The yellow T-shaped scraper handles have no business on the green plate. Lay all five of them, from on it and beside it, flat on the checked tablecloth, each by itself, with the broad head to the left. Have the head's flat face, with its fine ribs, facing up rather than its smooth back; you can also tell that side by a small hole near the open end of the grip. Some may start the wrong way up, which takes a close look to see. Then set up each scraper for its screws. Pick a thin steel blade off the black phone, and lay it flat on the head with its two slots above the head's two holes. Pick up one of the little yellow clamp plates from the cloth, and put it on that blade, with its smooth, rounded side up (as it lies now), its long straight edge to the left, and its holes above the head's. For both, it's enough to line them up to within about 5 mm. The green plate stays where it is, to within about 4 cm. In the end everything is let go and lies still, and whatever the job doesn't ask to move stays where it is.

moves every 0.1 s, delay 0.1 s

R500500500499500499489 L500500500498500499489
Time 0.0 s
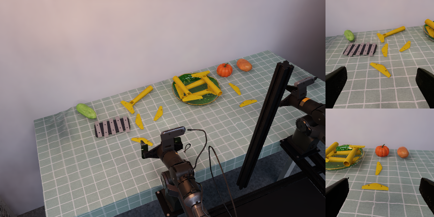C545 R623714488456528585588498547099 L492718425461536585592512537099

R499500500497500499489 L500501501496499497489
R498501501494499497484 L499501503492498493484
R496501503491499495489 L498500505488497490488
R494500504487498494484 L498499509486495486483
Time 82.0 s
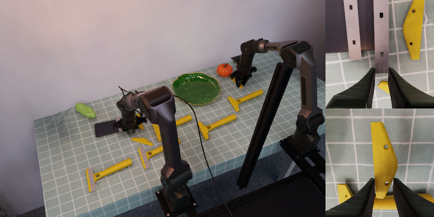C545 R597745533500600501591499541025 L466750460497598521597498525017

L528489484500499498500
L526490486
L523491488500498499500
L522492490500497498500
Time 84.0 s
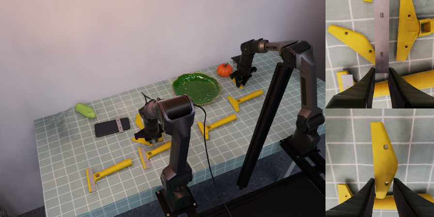C545 R597745533500600501591499541025 L489748446503598518595492530017

L499496504
L499497504
L499497504
L499497503
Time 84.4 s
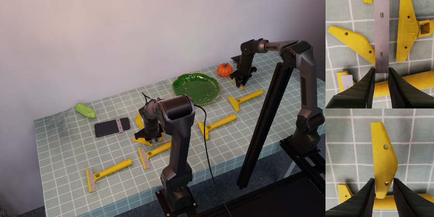C545 R597745533500600501591499541025 L489747446503598519595492530017

L499498503
L499498502
L499499502
L499499502
L499499502
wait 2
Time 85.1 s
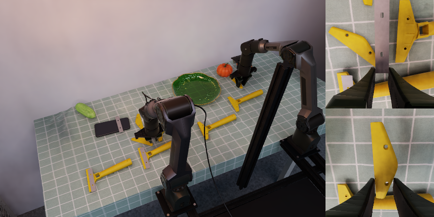C545 R597745533500600501591499541025 L489747446503598519595492530017

hold
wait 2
L506501502
L511502504
L522507507501501500500
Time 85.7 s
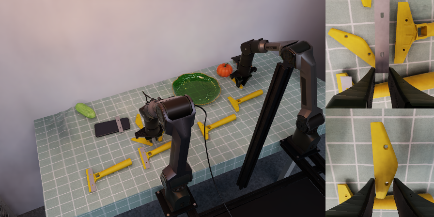C545 R597745533500600501591499541024 L490747447503598520595491530017

L529512509502502501500
L525517505
L517522499
L508519495
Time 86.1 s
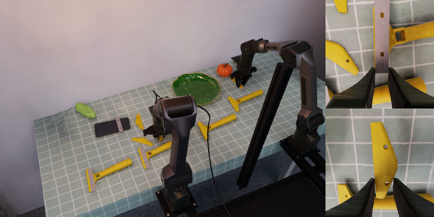C545 R597745533500600501591499541024 L498749452502597524596492527017

L504515494
L502510494
L502508493
L502507493498502499500
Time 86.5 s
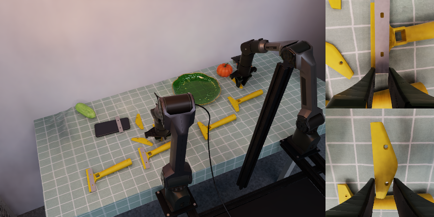C545 R597745533500600501591499541024 L499752452501597524595491530017

L502506492498502499500
L501507492497502500500
L501507492497501500500
L501505494498500500514
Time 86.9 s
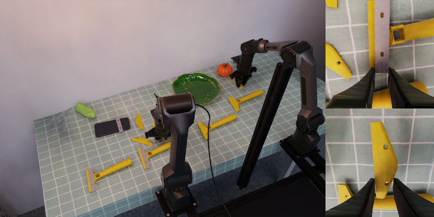C545 R597745533500600501591499541024 L499753452502597523596491528017

L500503496499500500513
L500501498499500500507
L500501499
hold
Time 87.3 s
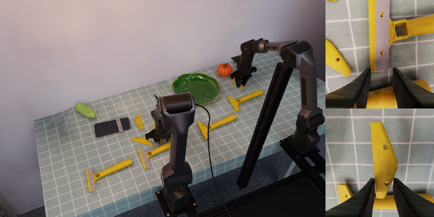C545 R597745533500600501591499541024 L499753451502597523595491528029

hold
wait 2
L500494500
L500487500
L494483500498494499500
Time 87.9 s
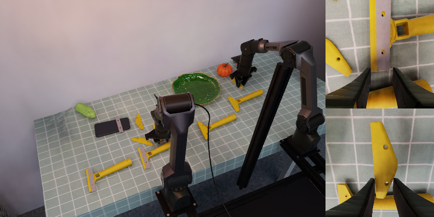C545 R597745533500600501591499541024 L499753450502598522595491529029

L488479501497488499500
L483482502497481498511
L480485502496478498511
L480488502496477498505
